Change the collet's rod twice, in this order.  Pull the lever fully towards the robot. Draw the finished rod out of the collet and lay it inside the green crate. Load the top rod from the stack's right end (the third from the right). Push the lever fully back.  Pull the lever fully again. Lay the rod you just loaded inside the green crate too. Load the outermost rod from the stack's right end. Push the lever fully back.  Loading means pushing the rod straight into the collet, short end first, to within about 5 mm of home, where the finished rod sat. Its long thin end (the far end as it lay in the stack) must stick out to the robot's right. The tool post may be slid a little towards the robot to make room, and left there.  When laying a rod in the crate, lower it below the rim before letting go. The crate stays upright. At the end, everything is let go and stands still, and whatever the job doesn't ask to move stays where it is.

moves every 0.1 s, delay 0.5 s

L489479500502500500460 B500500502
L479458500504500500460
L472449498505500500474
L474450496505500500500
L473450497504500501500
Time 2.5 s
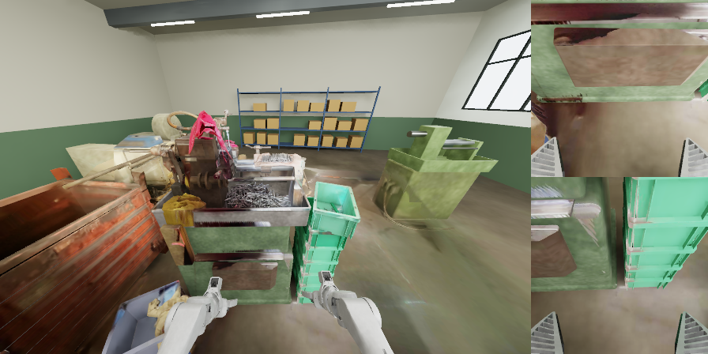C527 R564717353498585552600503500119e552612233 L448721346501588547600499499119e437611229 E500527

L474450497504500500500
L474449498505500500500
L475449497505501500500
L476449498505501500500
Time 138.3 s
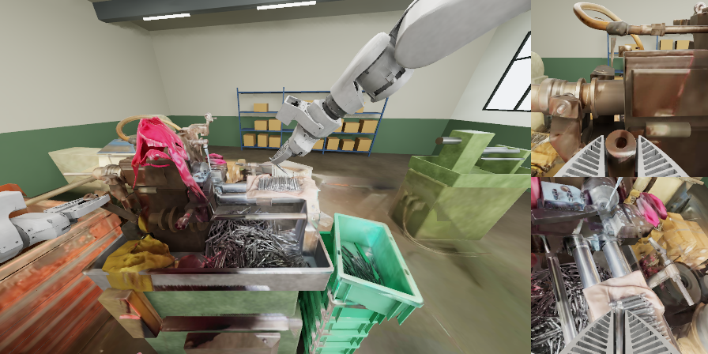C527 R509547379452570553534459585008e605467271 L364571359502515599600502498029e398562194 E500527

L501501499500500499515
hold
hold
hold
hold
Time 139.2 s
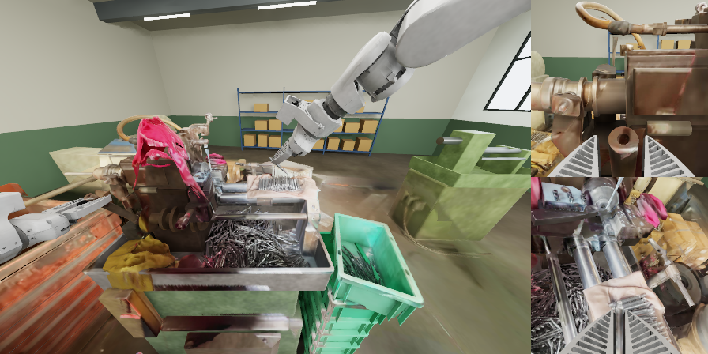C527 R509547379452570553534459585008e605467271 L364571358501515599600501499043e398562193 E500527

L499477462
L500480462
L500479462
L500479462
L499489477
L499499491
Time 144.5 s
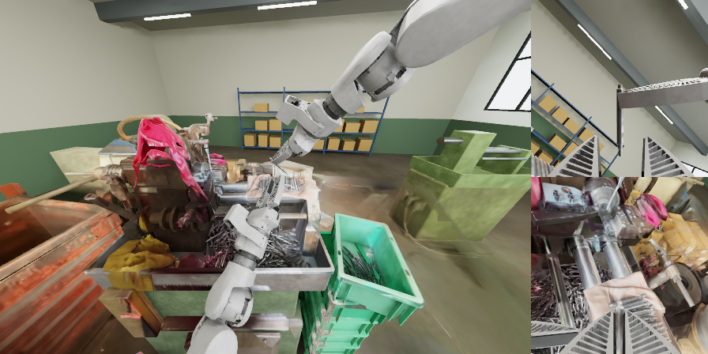C527 R509547379452570553534459585008e605467271 L512558368535457583560443445043e435608227 E500527

L503495514e505504514
L510482538e515509540
L513476544e518509547
L507481525e511504529
L502492508
L500500502
L500501502
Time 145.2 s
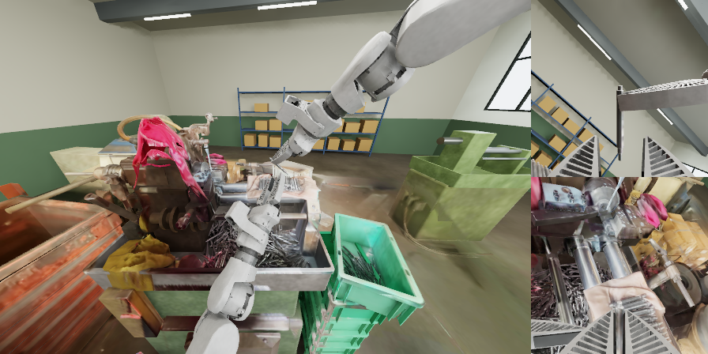C527 R509547379452570553534459585008e605467271 L514556375535458584560442445043e436609231 E500527

hold
hold
hold
hold
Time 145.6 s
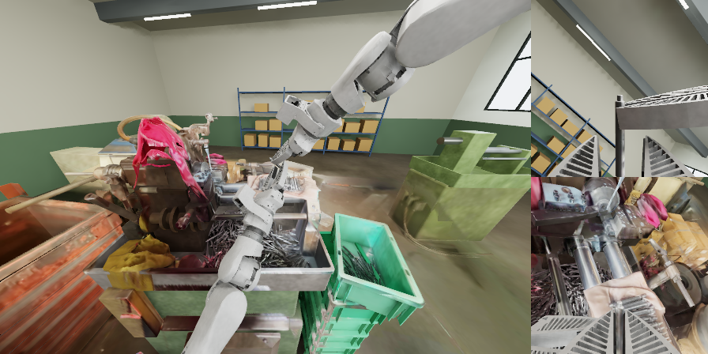C527 R509547379452570553534459585008e605467271 L515551381535457583560443445043e440611240 E500527

hold
L500500500500500500460
L500500500500500500460
L500500500500500500475
L500500500500500500492
L500500500500500500492
L500500500500500500492
hold
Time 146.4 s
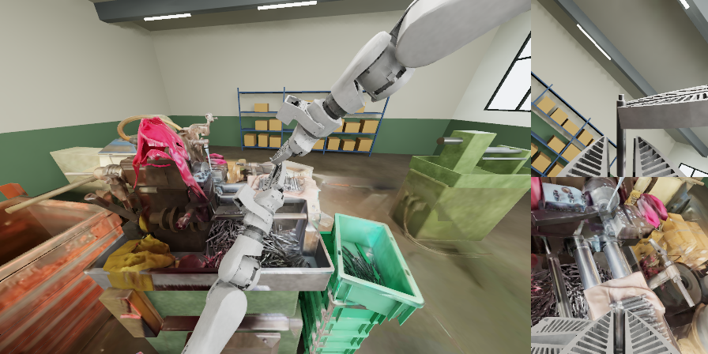C527 R509547379452570553534459585008e605467271 L516551381535457583560442445008e440611240 E500527

hold
hold
hold
R500500500500500500519
R500500500500500500519
R500500500500500500516
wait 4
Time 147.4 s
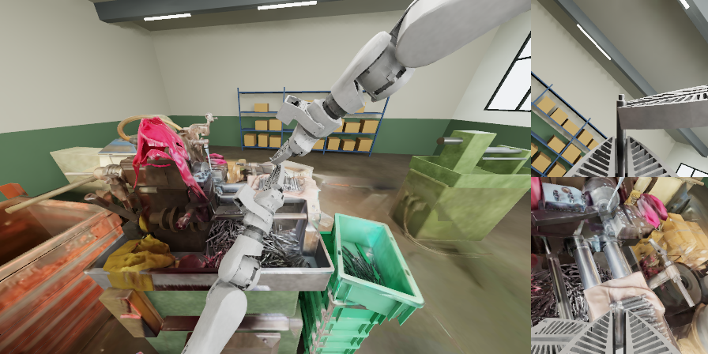C527 R509547379452570553534459585022e605467271 L516552381535457583560442445008e440611240 E500527

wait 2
R506491493
R512483486
R511487490
R505494498
R503501500
R503502500
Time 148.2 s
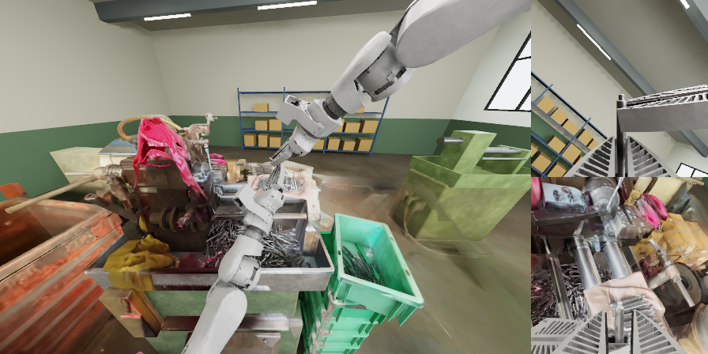C527 R509546378451570553534460585024e605467270 L516552381535457583560442445008e440611240 E500527

R503502501
R503501501
R502501500
hold
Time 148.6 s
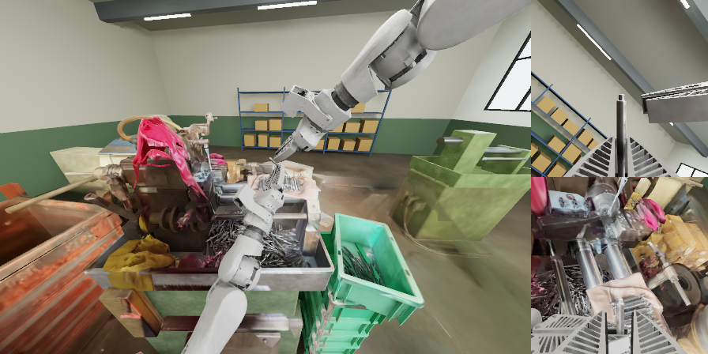C527 R511542375451569553534459585024e607467266 L516552381535457583560442445008e440611240 E500527

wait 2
L500500500494508484492
L500500500487516469492
L500501499485518464492
L501499497486518463492
L501499498486518463492
L500499498485519463492
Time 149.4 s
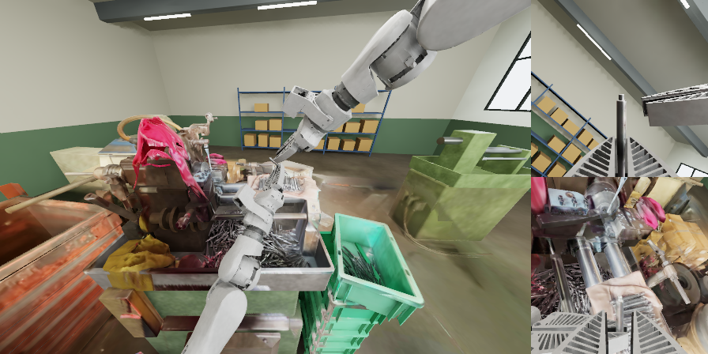C527 R512542375452570553534459585024e607467266 L515551381535457583552435444008e441611239 E500527

L500499498485519463492
L501499498486518463492
L491492499492510479492
L481487500497503495492
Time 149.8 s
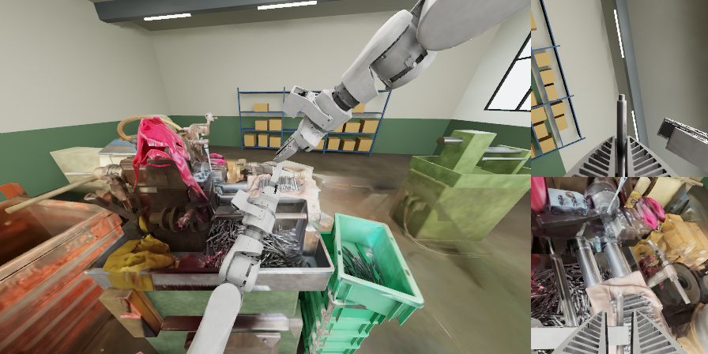C527 R512542375452570553534459585024e607467266 L516552382534457584496410456008e447611236 E500527

L475479498e485500502
L476478497e484500503
L485486499
L496494499
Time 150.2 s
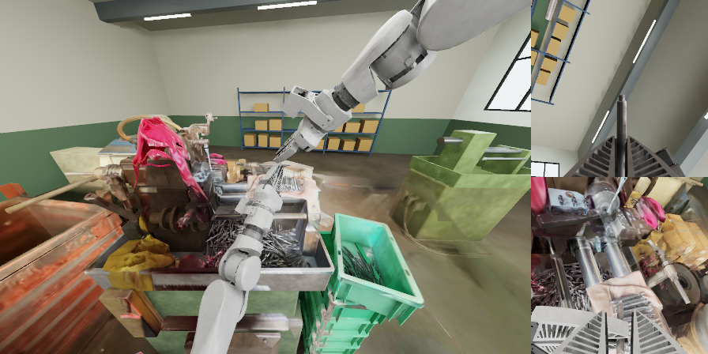C527 R512542375452570553534459585024e607467266 L515552382534458584448417479008e450611233 E500527

hold
hold
R500500500500500500476
R500500500500500500476
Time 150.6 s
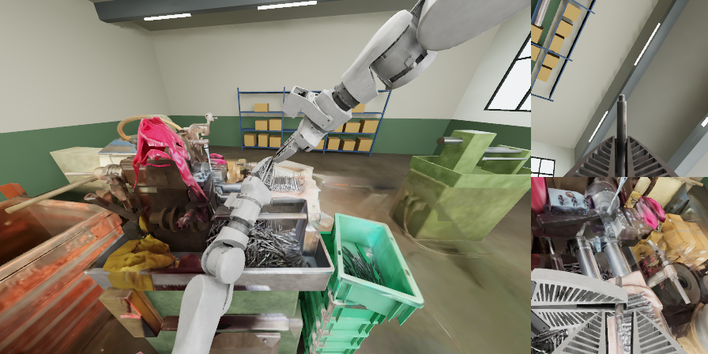C527 R512542375452570553534459585024e607467266 L506545381534458584448417479008e447611233 E500527

R500500500500500500493
hold
hold
hold
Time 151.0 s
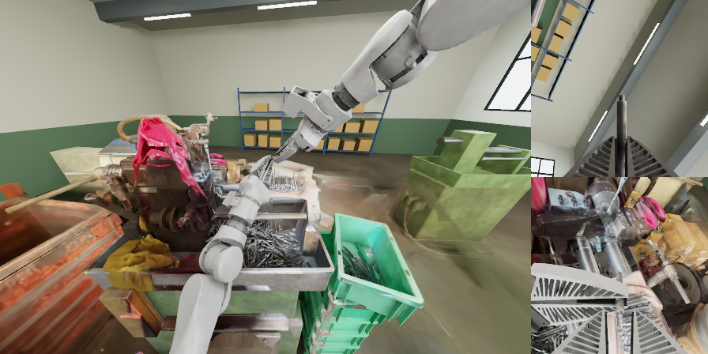C527 R512542375452570553534459585008e607467266 L506544381534458584448417479008e447611234 E500527

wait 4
L500500500500500500540
L500500500500500500540
L500500500500500500540
L500500500500500500518
L500500500500500500509
hold
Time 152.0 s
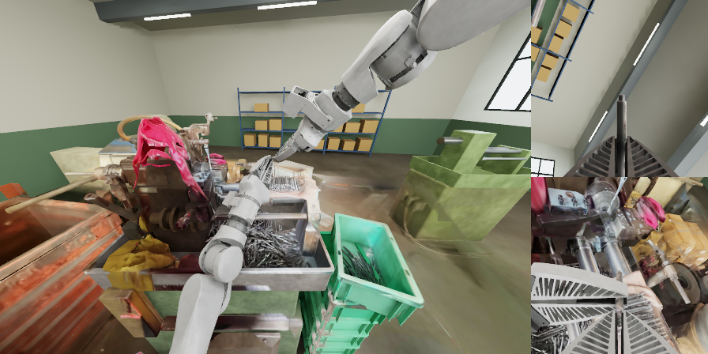C527 R512542375452570553534459585004e607467266 L506544381534458584448417479017e447611234 E500527

hold
hold
hold
hold
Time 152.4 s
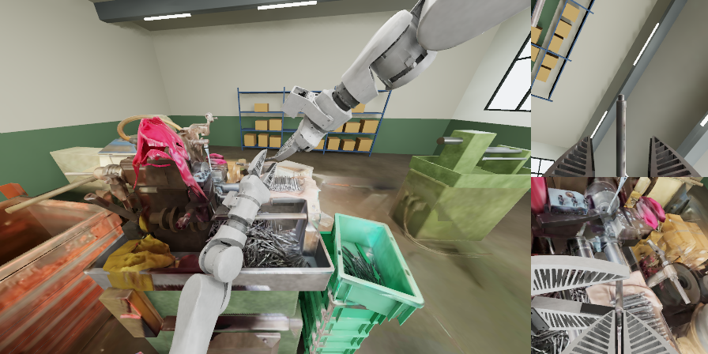C527 R512542375452570553534459585004e607467266 L506544381534458584448417479058e447611233 E500527

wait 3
L499505489e497498487
L497513465e492492459
L498518445e487484437
L500517451e488482444
L501511475e494489471
L501505492
L501501498
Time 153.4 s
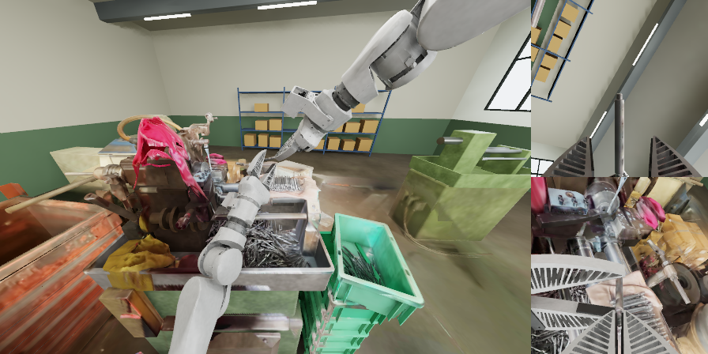C527 R512542375452570553534459585004e607467266 L505545376534457584448418478058e446610228 E500527

hold
hold
hold
hold
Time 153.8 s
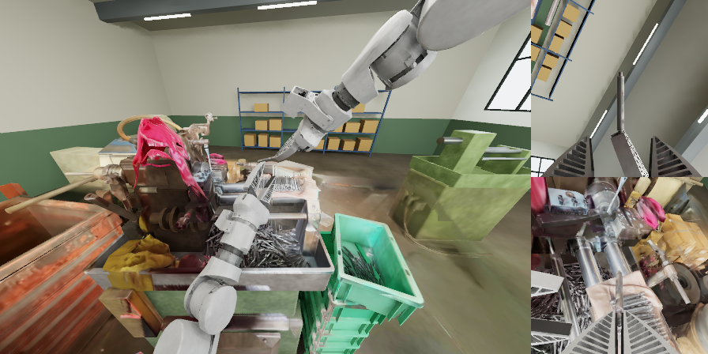C527 R512542375452570553534459585004e607467266 L504549364534458584448417479058e443606214 E500527

hold
L495508499e498498495
L482529496498497502500e493491482
L465560491494494505500e487481465
L450585479491493508500e482470450
L438599462489493510500e478457442
L430601444488494510500e476445439
L426593428487496510500e476436443
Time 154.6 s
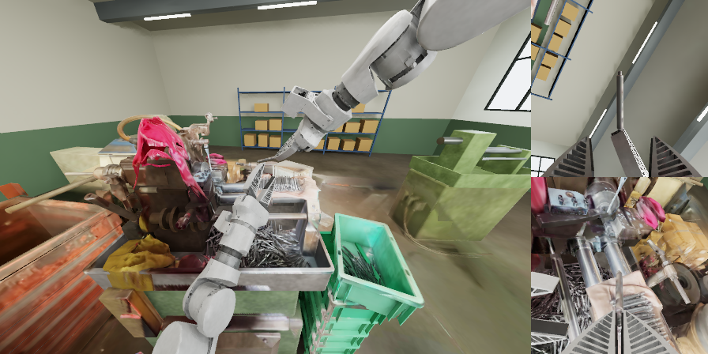C527 R512542375452570553534459585004e607467266 L501553363533458584449417478058e441603209 E500527

L425577417487497510500e478430450
L430556415488498509500e480429459
L440537424490499507500e484436471
L453521440492500504500e488449482
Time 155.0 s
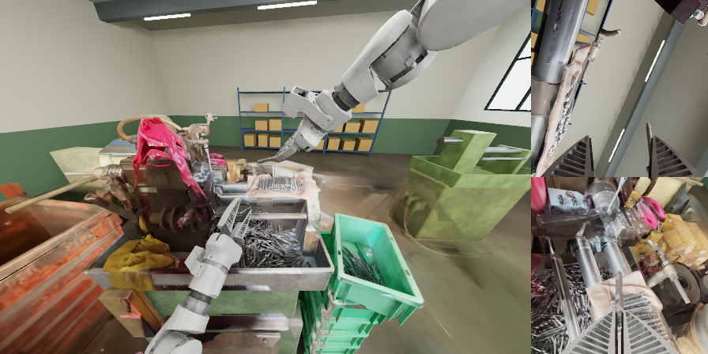C527 R512542375452570553534459585004e607467266 L476586350528471591463409482058e433588191 E500527

L471511462494500502500e493467490
L488505484497500501500e497485495
L495502496
L496500499
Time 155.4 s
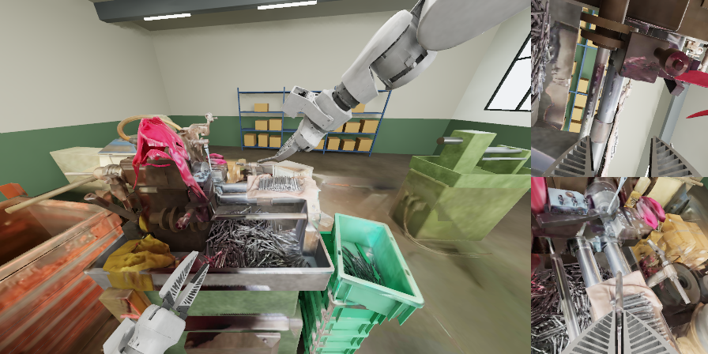C527 R512542375452570553534459585004e607467266 L447608319528487595477403494058e425565175 E500527

L496500500
L497500500
L497500500
L497500500
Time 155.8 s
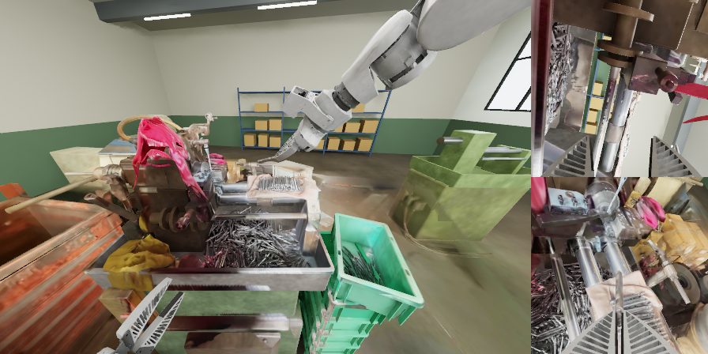C527 R512542375452570553534459585004e607467266 L441611310529492595479402499058e423555171 E500527

L498500500
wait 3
R499502502500499499497e499500503
R495507506501497497497e496502512
R488514512503495494497e493505524
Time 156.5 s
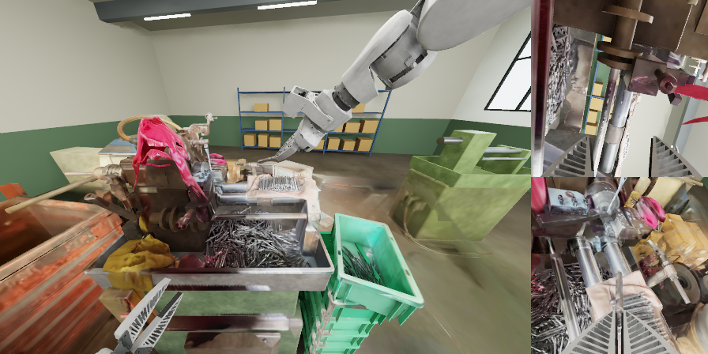C527 R512542375452570553534459585004e607467267 L440611310529492595479402499058e423554171 E500527

R481521517504493492497e489509535
R475528521504491491497e485514545
R466532524505490491497e483520551
R458534525506489493497e481528555
R452535524506488495497e480535555
R446533522506489498497e480542553
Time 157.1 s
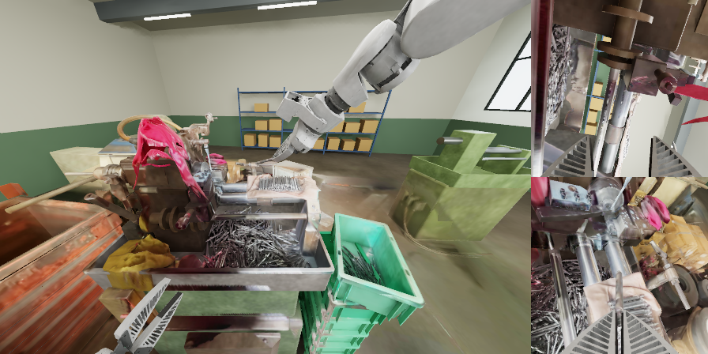C527 R508546379453571553525454585004e604470275 L440611310529492595479402499058e423554171 E500527

R443529520507490500497e479547550
R445525517506491503497e481550543
R450521515505493505497e482550536
R457515514504496505497e484547529
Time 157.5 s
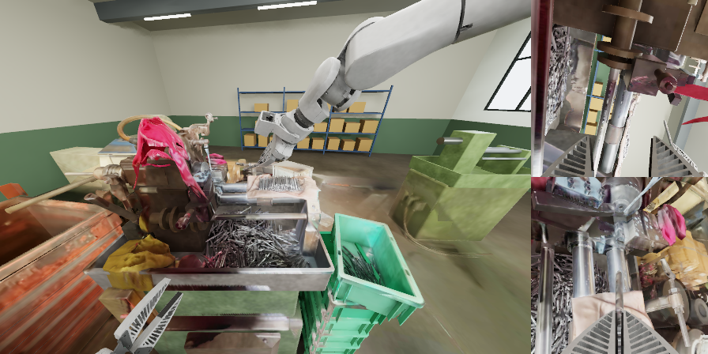C527 R491556390452570553506443582004e597479294 L440611310529492595479402499058e423554171 E500527

R465511512503498505497e486541522
R476509509502499505497e490532515
R486507505501499503497e495520508
R494503503e497509503
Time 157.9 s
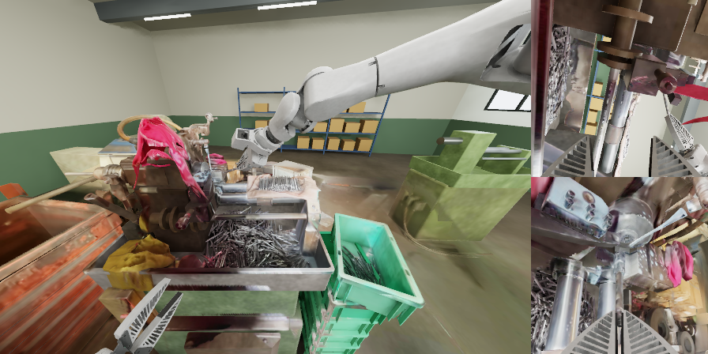C527 R469562398443563554497434575004e590495310 L440611310529492595479402499058e423554171 E500527

R497499501
R498497500
R498497500
R499497500
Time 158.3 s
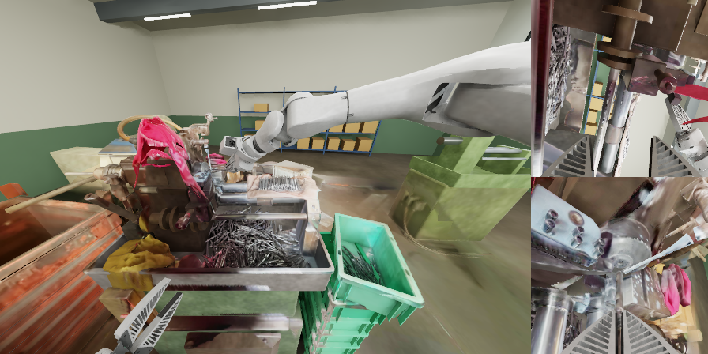C527 R459565402439557554499431572004e586507317 L440611310529492596479402499058e423554171 E500527

R499497500
R499498501
hold
hold
hold
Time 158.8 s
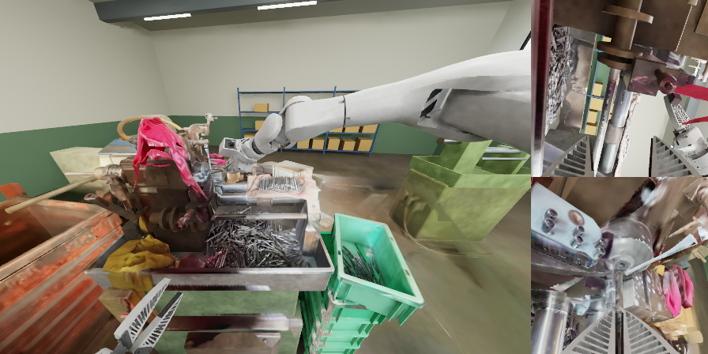C527 R458565402439557554499431572004e586509318 L440611310529492596479402499058e423554171 E500527

hold
R497500500
R494500501
R492502502
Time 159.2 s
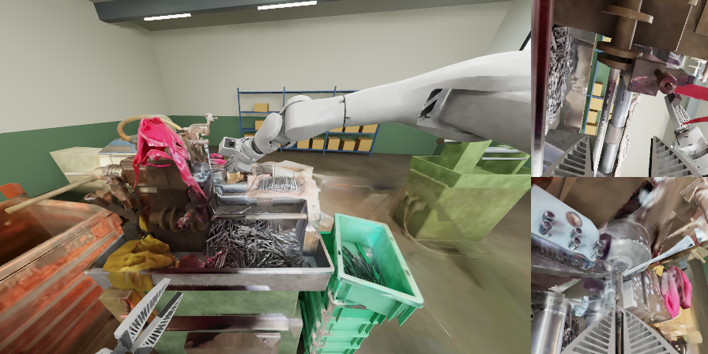C527 R458565402438557554500431572004e585509318 L440611310529492596479402499058e423554171 E500527

R492503502
R494503502
R496502501
R497501501
R498501501
R498500501
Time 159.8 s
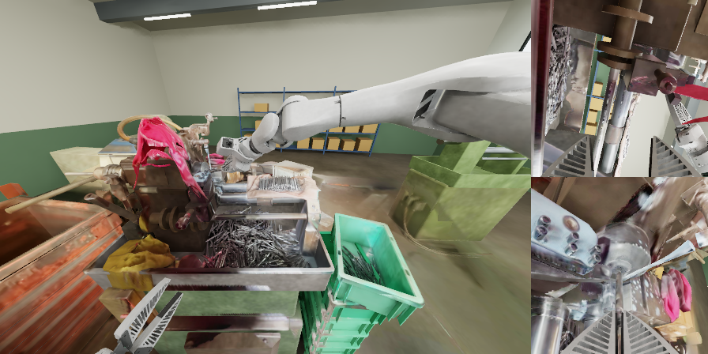C527 R455565403438557554499431572004e583509319 L440611310529492596479402499058e423554171 E500527

R498500500
R498500500
R498501500
hold
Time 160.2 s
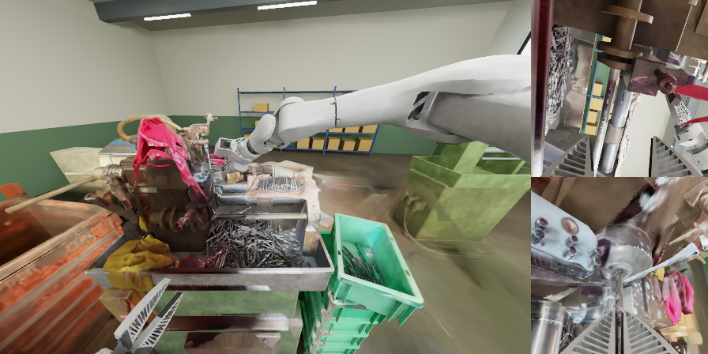C527 R454566403439557554500431572004e582510319 L440611310529492596479402499058e423554171 E500527

R498500500
R498500501
hold
R499501500
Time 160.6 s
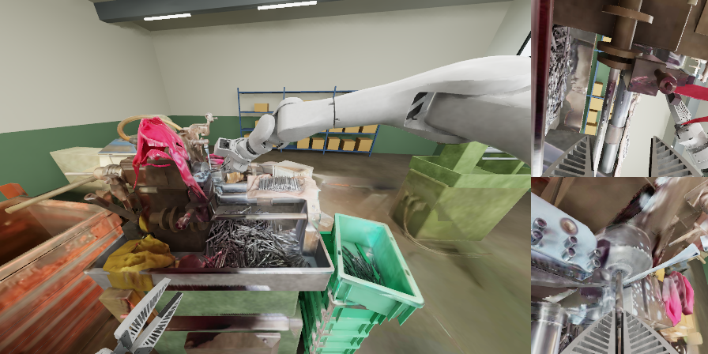C527 R454566403438557554499431572004e581510319 L440611310529492596479402499058e423554171 E500527

hold
hold
R499500500
R499501501
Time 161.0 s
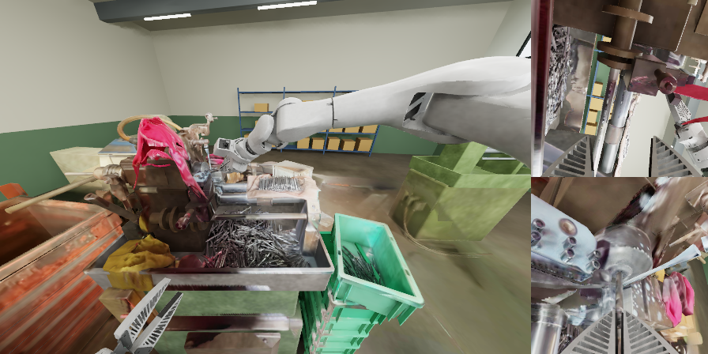C527 R453566404439557555500431572004e581510319 L440611310529492596479402499058e423554171 E500527

hold
R498501500
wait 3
R498499499
R498499499
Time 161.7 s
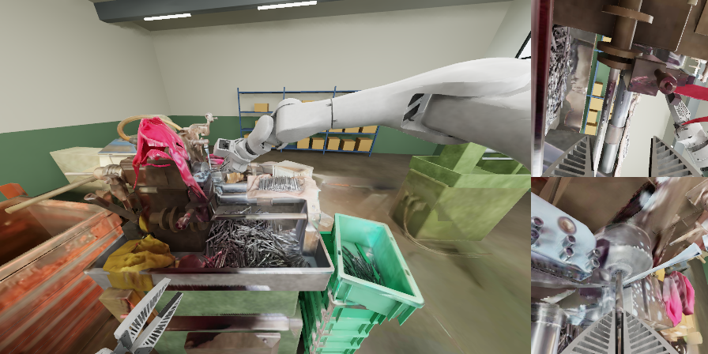C527 R453566404439557555500431572004e580511320 L440611310529492596479402499058e423554171 E500527

R498499499
R498499498
R498499498
R499498498
R500501501500496503497
R502504504500493507497
R504507505499494507497
R505508506499494507497
R505508507499493507497
R505509507499494507497
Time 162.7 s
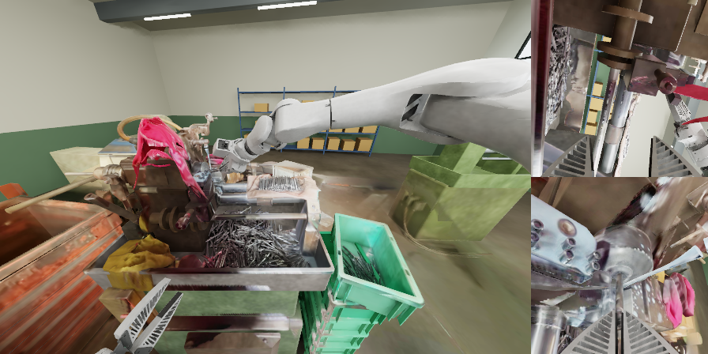C527 R452566404437556553499430572004e581512320 L440611310529492596479402499058e423554171 E500527

R504507505499497504497
R504508505500497503497
R503508506500496504497
R503509506499495505497
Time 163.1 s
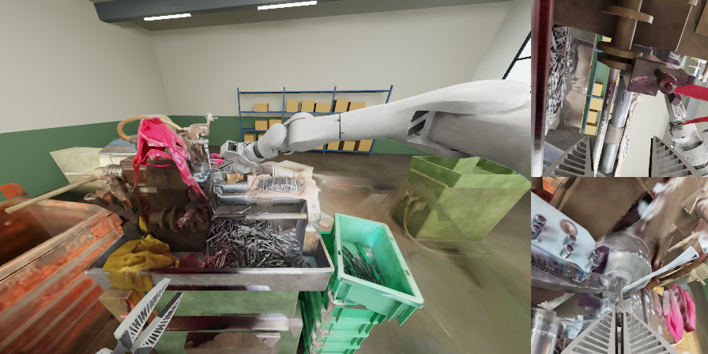C527 R452567405426549546499430572004e587519319 L440611310529492596479402499058e423554171 E500527

R503508506499496504497
R503507505500497504497
R502507504500497503497
R502506504500497503497
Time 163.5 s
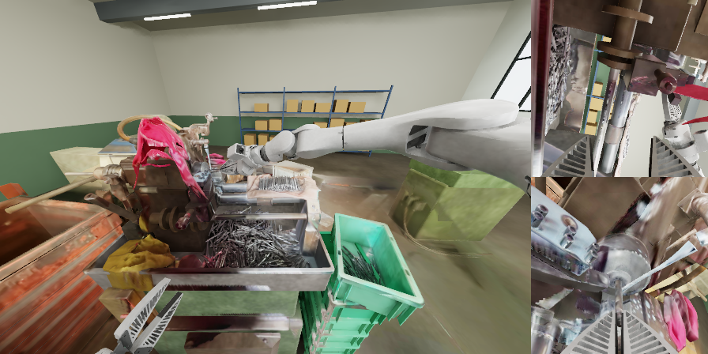C527 R452568407420544541499430571004e590525319 L440611310529492596479402499058e423554171 E500527

R501505504500498502497
R500505503500498502497
R500504503500498502497
R500504502499498502497
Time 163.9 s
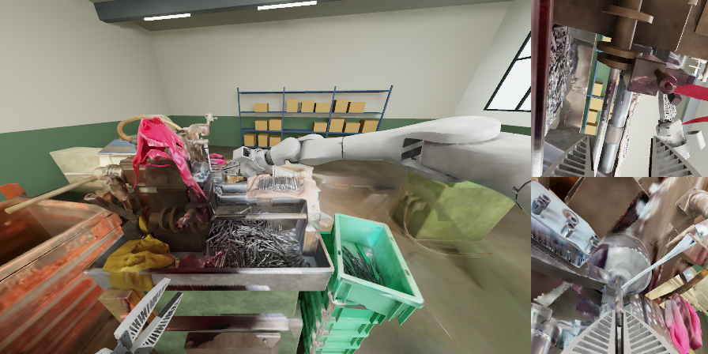C527 R452570408415539536499430572004e590531319 L440611310529492596479402499058e423555171 E500527

R500504502500498502497
R499504502500498502497
R499503502
R498503501
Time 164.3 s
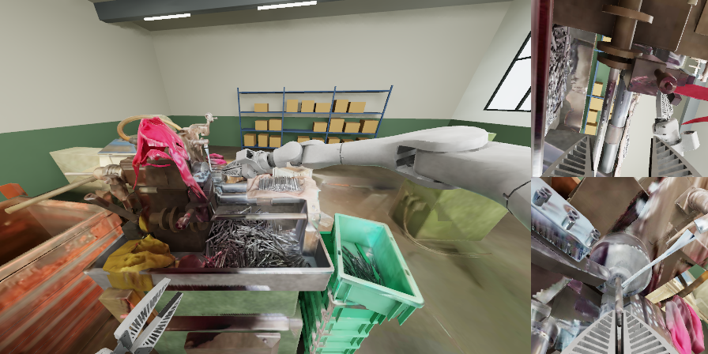C527 R452571409413535534499430571004e589535319 L440611310529492596479402499058e423555171 E500527

R498502501
R498502501
R498502501
R498502501
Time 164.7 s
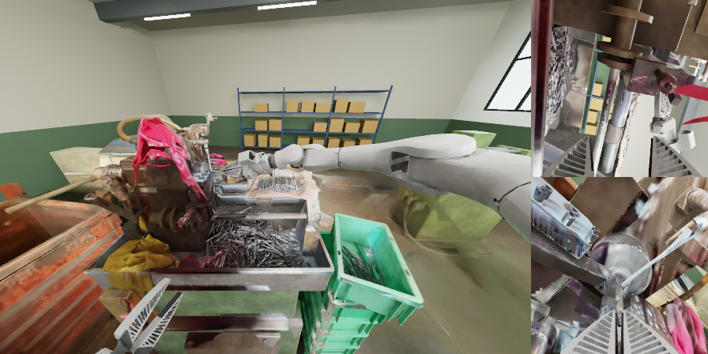C527 R452572410411533531499430571004e587538320 L440611310529492596479402499058e423555171 E500527

R499501502
R500501502
hold
R501501501
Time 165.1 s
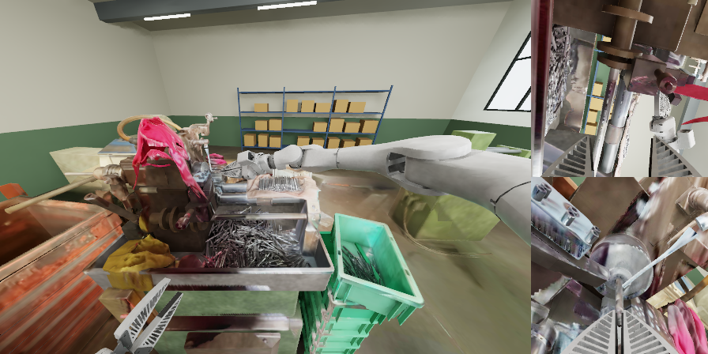C527 R451572410411533531499430571004e586538320 L440611310529492596479402499058e423555171 E500527

R501501501
R501501501
hold
hold
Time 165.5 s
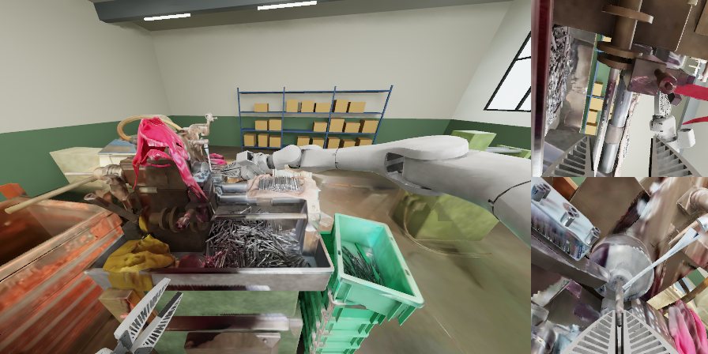C527 R450572410411533531499430571004e585539320 L440611310529492596479402499058e423555171 E500527

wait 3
R497501501497499501497
R493501501494499501497
R489500499493499501497
R491499498496500501497
R492499499496501500497
R491499499494501500497
R490498499494500501497
R491497499496501501497
R492498499496501501497
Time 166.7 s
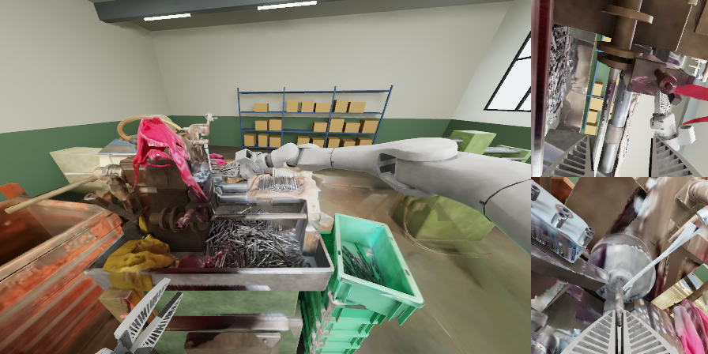C527 R448573411411535528499435576004e582539321 L440611310529492596479402499058e423555171 E500527

R492498499496501501497
R493497500496501500497
R493498499496501500497
R494498499497501500497
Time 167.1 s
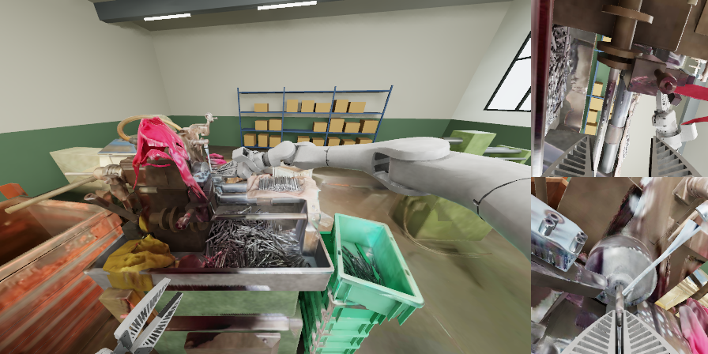C527 R445574411411537527500441581004e579539322 L440611310529492596479402499058e423555171 E500527

R494497499
R495497499498500500497
R495497499
R495497499498500501497
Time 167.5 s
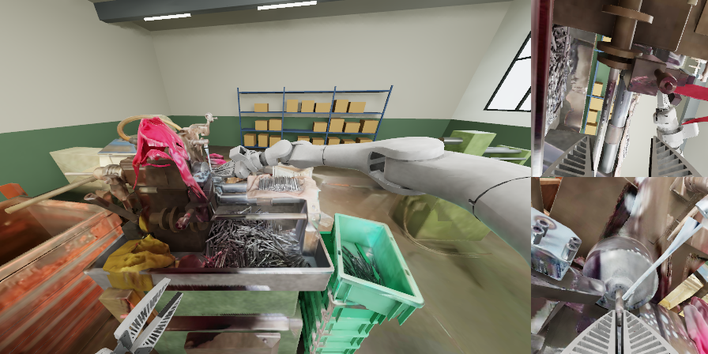C527 R443574411412538526501445584004e576539322 L440611310529492596479402499058e423555171 E500527

R495497499497501500497
R495497499
R495496499498501499497
R495496499
